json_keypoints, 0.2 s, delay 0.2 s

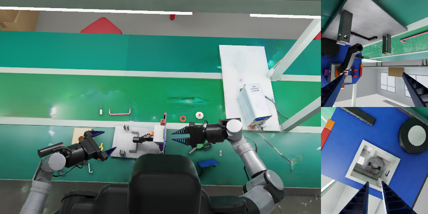R 351 -80 174, 4 93 -36, -87 -14 -47, 24. L 330 238 145, 50 -62 -60, 75 66 -7, 103. Camera 30 -11 1227, 41 0 -91, 3 -100 1
{"right": {"points": [346.2, -191.8, 216.5, 370.1, -76.7, 184.0, 331.7, -82.9, 163.4]}, "left": {"points": [269.5, 312.6, 217.5, 375.4, 278.6, 141.4, 284.0, 197.2, 149.4]}}

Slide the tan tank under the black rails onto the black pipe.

{"right": {"points": [346.1, -191.9, 216.4, 369.8, -76.9, 183.7, 331.8, -83.0, 163.4]}, "left": {"points": [241.0, 344.4, 214.0, 348.8, 345.0, 132.9, 284.1, 240.5, 139.7]}}
